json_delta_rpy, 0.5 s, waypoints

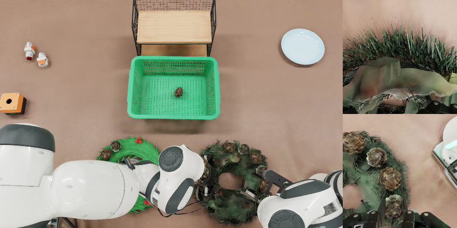R -23 -278 95, 21 -17 -96, -55 -84 3, 31. L 49 -137 37, -2 -43 -90, 100 -4 0, 89. Camera -83 5 1051, 36 1 -93, -1 -100 -2

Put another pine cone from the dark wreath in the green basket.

{"right": {"position": {"x": 0.6, "y": -2.4, "z": 15.7}, "rotation": {"roll": 0.0, "pitch": 0.1, "yaw": -0.1}, "grip": 0.00}, "left": {"position": {"x": 0.0, "y": 2.7, "z": -15.9}, "rotation": {"roll": 1.1, "pitch": -0.1, "yaw": -0.2}}}
